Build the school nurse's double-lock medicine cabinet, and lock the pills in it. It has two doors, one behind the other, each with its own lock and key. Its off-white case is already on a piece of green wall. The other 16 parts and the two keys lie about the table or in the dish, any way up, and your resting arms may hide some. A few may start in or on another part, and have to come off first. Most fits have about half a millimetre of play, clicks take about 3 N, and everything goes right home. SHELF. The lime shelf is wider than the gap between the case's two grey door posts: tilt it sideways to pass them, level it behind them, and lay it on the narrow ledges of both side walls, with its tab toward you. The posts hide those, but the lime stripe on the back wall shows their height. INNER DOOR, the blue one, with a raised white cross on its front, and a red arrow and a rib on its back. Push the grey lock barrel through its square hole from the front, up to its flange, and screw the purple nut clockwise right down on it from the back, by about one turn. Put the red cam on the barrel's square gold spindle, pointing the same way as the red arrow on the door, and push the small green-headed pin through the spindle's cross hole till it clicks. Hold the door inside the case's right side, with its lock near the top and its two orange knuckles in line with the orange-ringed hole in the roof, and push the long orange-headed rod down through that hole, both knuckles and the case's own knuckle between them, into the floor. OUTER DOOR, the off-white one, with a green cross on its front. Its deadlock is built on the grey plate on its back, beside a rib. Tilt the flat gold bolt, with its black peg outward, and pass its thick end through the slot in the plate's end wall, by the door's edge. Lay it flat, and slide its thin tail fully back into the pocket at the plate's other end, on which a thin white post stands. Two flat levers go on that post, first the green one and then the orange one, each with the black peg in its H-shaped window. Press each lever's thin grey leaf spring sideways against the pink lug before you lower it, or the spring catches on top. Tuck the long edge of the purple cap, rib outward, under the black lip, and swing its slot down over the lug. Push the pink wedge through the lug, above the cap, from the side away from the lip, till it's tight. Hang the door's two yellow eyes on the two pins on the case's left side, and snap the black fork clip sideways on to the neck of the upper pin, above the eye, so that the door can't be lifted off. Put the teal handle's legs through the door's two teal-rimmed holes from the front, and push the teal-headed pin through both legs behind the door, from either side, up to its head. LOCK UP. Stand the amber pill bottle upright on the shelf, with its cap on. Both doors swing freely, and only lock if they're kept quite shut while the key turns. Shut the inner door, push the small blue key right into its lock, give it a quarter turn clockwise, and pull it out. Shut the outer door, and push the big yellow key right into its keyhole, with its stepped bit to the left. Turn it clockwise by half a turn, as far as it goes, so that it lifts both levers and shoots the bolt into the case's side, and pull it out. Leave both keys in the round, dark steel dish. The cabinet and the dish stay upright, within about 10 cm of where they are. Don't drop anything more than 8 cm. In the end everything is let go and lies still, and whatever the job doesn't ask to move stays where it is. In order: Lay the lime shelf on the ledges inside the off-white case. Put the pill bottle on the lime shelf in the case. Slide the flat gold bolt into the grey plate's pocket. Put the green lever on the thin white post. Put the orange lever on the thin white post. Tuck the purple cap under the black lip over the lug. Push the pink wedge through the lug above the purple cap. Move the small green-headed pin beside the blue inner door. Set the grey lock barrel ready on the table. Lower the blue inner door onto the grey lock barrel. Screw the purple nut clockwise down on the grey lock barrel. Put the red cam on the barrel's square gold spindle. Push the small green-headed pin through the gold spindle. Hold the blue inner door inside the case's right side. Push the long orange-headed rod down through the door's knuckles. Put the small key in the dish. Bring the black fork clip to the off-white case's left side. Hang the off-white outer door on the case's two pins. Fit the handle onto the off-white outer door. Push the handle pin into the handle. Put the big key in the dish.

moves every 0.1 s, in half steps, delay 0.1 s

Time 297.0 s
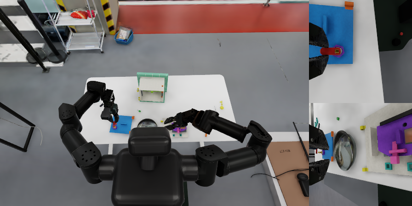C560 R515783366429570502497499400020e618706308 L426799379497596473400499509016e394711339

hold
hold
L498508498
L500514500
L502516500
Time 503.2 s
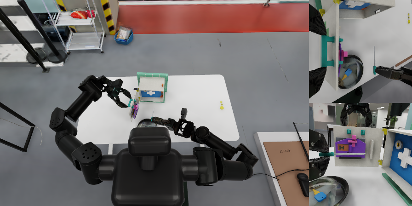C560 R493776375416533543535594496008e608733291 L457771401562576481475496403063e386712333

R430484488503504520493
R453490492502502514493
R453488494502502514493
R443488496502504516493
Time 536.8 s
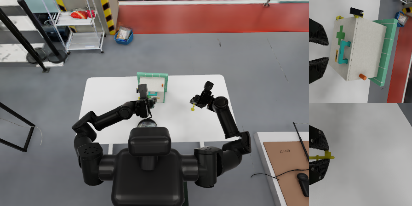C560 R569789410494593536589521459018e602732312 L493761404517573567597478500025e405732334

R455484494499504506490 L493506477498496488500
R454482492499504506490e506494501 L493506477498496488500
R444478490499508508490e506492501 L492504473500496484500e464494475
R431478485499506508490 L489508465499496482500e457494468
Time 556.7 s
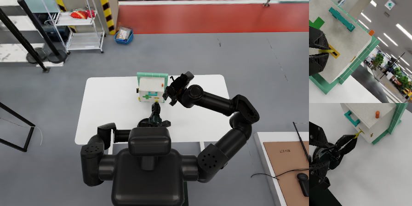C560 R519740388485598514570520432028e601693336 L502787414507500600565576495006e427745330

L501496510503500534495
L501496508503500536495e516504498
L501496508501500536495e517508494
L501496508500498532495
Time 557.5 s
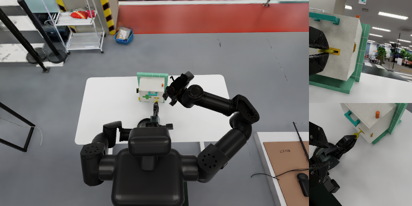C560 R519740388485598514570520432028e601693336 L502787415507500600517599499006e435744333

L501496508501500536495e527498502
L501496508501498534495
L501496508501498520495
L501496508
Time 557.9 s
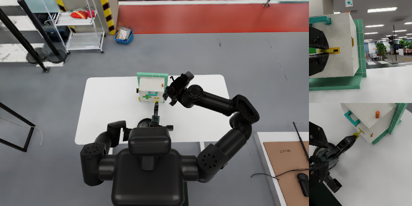C560 R519740388485598514570520432028e601693336 L502787415507501600492600500006e440743333

L501496508
L501496508
L501496508
L501496508
L501496508
L501496508
L501496508
L501496508
L501496508
L501496508
L501496508
L500496500500500488495
L497498492499500478495
L497498480498500484495
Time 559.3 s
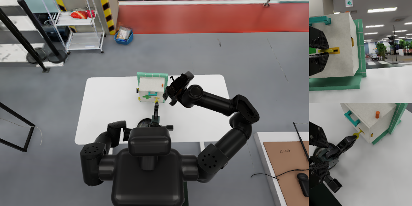C560 R519740388485598514570520432028e601693336 L502787414507501600495600499006e440744333

L496498472
L498498472
L496500472
L498500482
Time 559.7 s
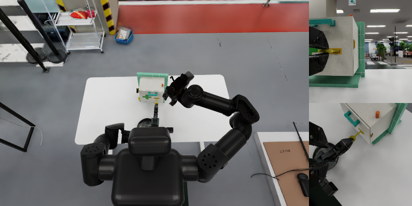C560 R519740388485598514570520432028e601693336 L502786409507501600500600499006e437746331

L498500486
L498498484e495514480
L498500482e495516478
L498502482500498498495
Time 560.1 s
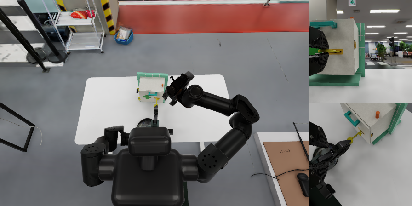C560 R519740388485598514570520432028e601693336 L502786406507501600500600499006e436748328

L496500486
L498498486
L498498488
L499500492
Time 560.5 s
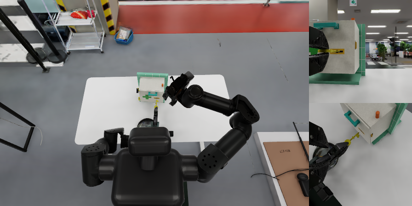C560 R519740388485598514570520432028e601693336 L502786403506501600500600499006e436749326

hold
hold
hold
L487500482490504489495
L478500461477508479495
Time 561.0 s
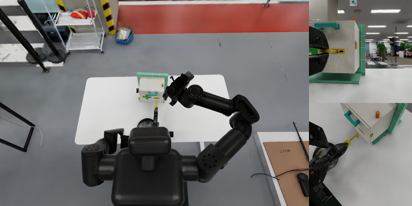C560 R519740388485598514570520432028e601693336 L501786402507502600502600498006e434749325

L475500453472510476495
L481494452474510475495
L479498452473508478495
L481498452472510476495
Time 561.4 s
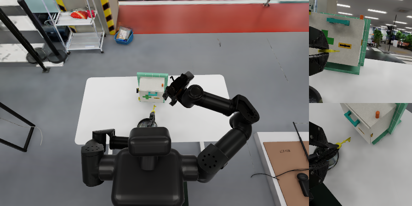C560 R519740388485598514570520432028e601693336 L496787393515520597516596478006e418747324

L479496452472510476495
L475496453473508478495
L479492454475508477495
L479494454475510477495
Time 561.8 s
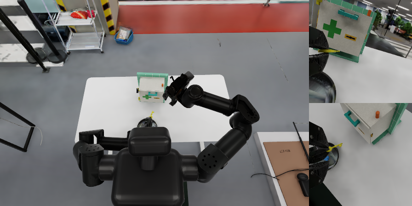C560 R519740388485598514570520432028e601693336 L491787382525536590530586458006e403742321

L480496458477510479495
L481496464479508483495
L486498470484506486495
L492498485493502493495
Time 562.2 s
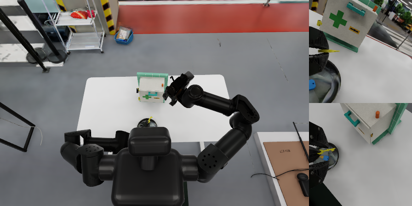C560 R519740388485598514570520432028e601693336 L487787374537545581538572443006e389734317

L494500487493502495495
L496500482491504491495
L492500485491504493495
L492500487491502495495
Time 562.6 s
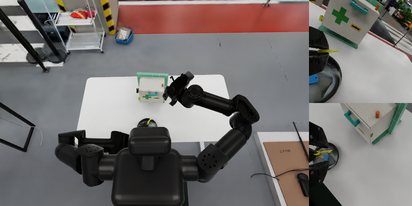C560 R519740388485598514570520432028e601693336 L486787371541548578541567438006e384730315

L494498487491502493495
L494498487493502493495
L494500489495502495495
L499500492
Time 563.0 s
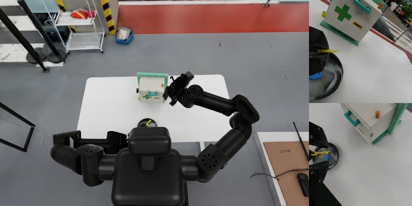C560 R519740388485598514570520432028e601693336 L484787369544550575543562434006e380726312

hold
hold
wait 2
L502524500
L500544500
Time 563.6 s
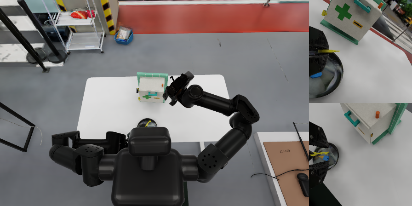C560 R519740388485598514570520432028e601693336 L484787368545550574543561433006e379726312

L497550496
L498540498
L500532498
L500530498
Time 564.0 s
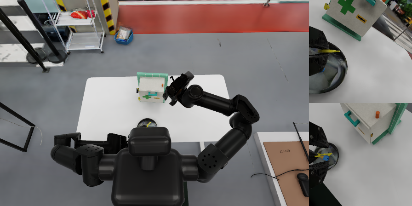C560 R519740388485598514570520432028e601693336 L484795369545550574543561433006e380728311

L502524498
L500520498
L500514498
L500514498
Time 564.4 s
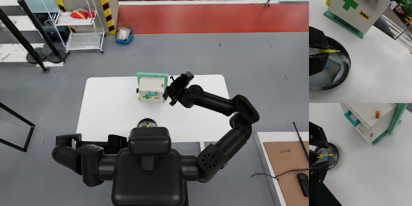C560 R519740388485598514570520432028e601693336 L484799368545550574543561433006e381729311

L502514500
L500518498
L500514498
L500508498
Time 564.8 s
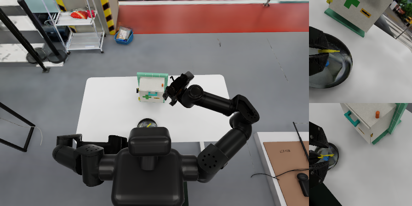C560 R519740388485598514570520432028e601693336 L484801368545550574543561433006e382730311

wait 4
L500500500
L498500500500500500514
L498500500500500500512
L498500502500500500510
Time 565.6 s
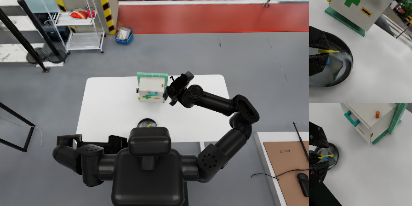C560 R519740388485598514570520432028e601693336 L484802368545550574543561433010e382730311

L500500500
hold
hold
hold
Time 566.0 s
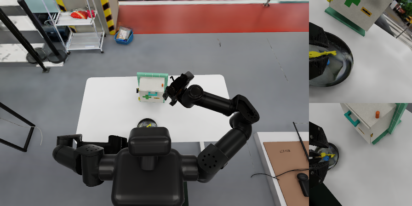C560 R519740388485598514570520432028e601693336 L484802368545550574543560433017e382730311

hold
hold
L500478502
L500460500
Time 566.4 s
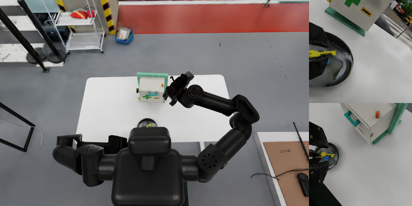C560 R519740388485598514570520432028e601693336 L484802368545551574543560433017e382730311

L503446504
L502448502
L502446502
L502446502
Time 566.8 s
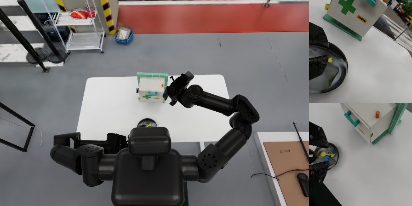C560 R519740388485598514570520432028e601693336 L484792368544551574542560433017e380727311

L502466502
L503486504
hold
hold
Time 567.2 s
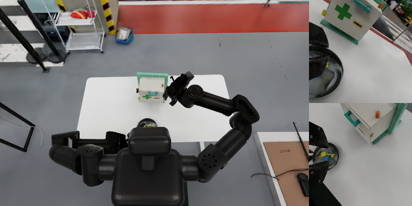C560 R519740388485598514570520432028e601693336 L484787368545550574543561433017e379725312

hold
hold
hold
hold
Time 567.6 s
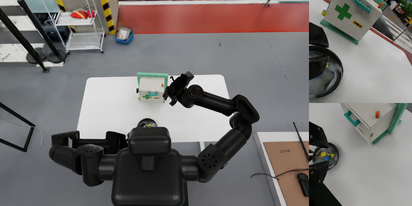C560 R519740388485598514570520432028e601693336 L484787368545550574543561433017e379725312

hold
hold
hold
hold
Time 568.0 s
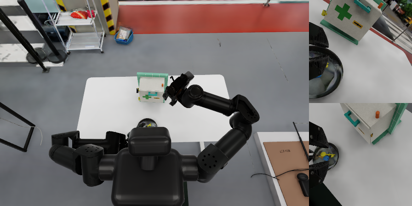C560 R519740388485598514570520432028e601693336 L484787368545550574543561433017e379725312

hold
hold
hold
hold
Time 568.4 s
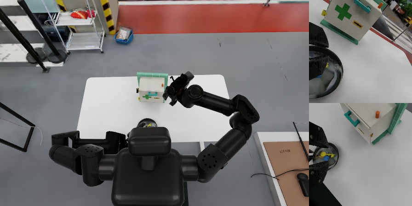C560 R519740388485598514570520432028e601693336 L484787368545550574543561433017e379725312

done
